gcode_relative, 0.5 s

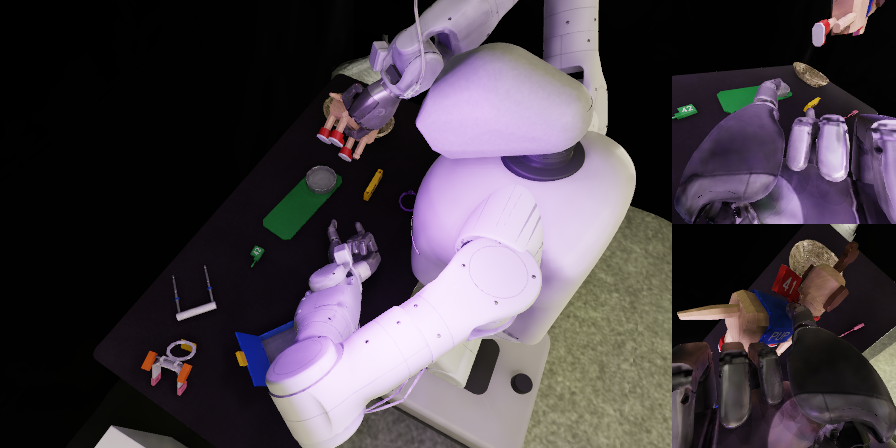R 410 -101 337, 73 -31 -60, -12 -93 34, 58, tips -55 -62 202, -55 -135 202, -26 -77 96, -5 -81 91, 14 -87 80. L 314 79 163, 66 -74 13, -62 -63 -47, 57, tips -48 62 200, -48 129 199, -22 72 103, -2 75 100, 16 82 87. Camera 62 534 1045, 27 -43 -86, -85 -53 0

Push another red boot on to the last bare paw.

T1 G91 G1 X0.0 Y0.0 Z0.0 A0.0 B0.0 C0.0 S41.4
T2 G91 G1 X-43.2 Y55.0 Z-49.7 A1.9 B21.6 C14.5 S62.2
T2 M100 (thumb) -0.6 -1.6 0.2
T2 M100 (index) -0.4 0.9 0.1
